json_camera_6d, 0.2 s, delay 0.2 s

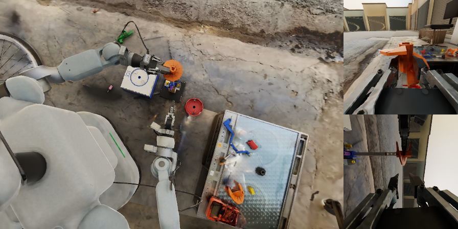R 7 -52 875, 18 -97 18, -3 -19 -98, 22. L 0 -209 896, 96 27 -3, -27 96 -10, 26. Camera 1253, 0 -11 -99
{"right": {"position": [0.007, -0.052, 0.875], "rotation": [-0.983, -0.171, 0.067, -0.034, -0.188, -0.982], "gripper": 0.022}, "left": {"position": [0.000, -0.209, 0.896], "rotation": [0.000, -0.099, -0.995, -0.273, 0.957, -0.095], "gripper": 0.026}}

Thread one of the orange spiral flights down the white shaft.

{"right": {"position": [0.007, -0.052, 0.875], "rotation": [-0.983, -0.170, 0.068, -0.036, -0.188, -0.981], "gripper": 0.023}, "left": {"position": [-0.001, -0.207, 0.903], "rotation": [0.013, -0.101, -0.995, -0.274, 0.956, -0.101], "gripper": 0.000}}
